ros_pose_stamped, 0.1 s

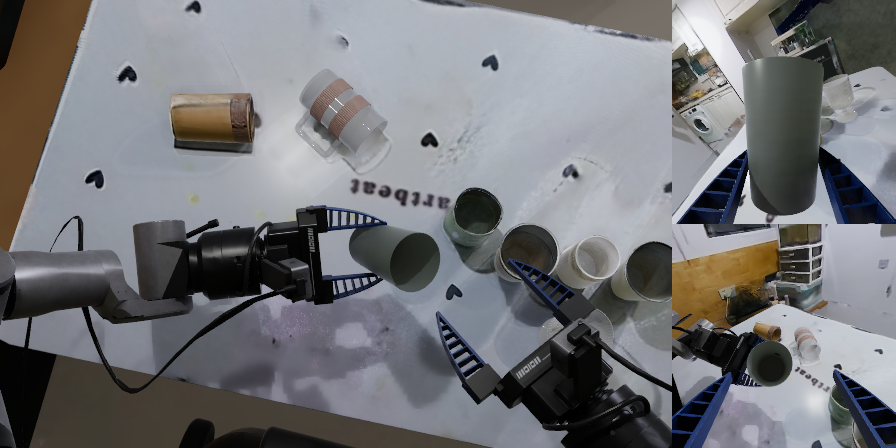R 295 -136 282, 62 74 -27, 74 -66 -14, 102. L 345 -14 167, 31 -95 -4, -87 -27 -41, 63. Camera 174 3 1061, 21 5 -98, 21 -98 0
right_pose: {position: {x: 0.2950, y: -0.1357, z: 0.2817}, orientation: {x: -0.743, y: -0.286, z: -0.528, w: 0.296}}
right_gripper: {position: 0.1022}
left_pose: {position: {x: 0.3452, y: -0.0143, z: 0.1667}, orientation: {x: 0.484, y: -0.534, z: 0.634, w: 0.280}}
left_gripper: {position: 0.0628}

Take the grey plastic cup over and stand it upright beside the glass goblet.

right_pose: {position: {x: 0.2961, y: -0.0910, z: 0.2740}, orientation: {x: -0.737, y: -0.374, z: -0.466, w: 0.316}}
left_pose: {position: {x: 0.3451, y: -0.0142, z: 0.1667}, orientation: {x: 0.485, y: -0.535, z: 0.633, w: 0.279}}
left_gripper: {position: 0.0477}
